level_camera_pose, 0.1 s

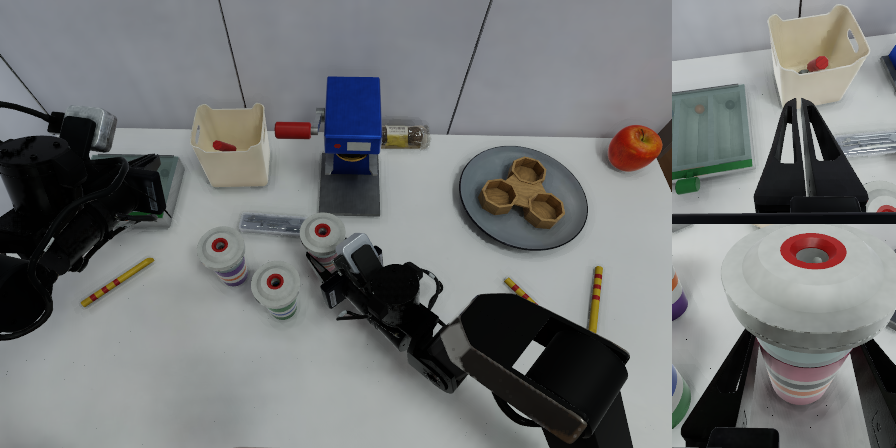R -18 603 308, -61 21 76, 78 0 62, 52. L -245 448 359, 18 43 89, 98 -2 -20, 3. Camera 656, 0 86 50, 100 0 0
R495651327439521576578500562052 L439612340518543589598498480003

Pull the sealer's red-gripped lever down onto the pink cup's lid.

R496651327439522576578500562012 L446606341523542588597498476002
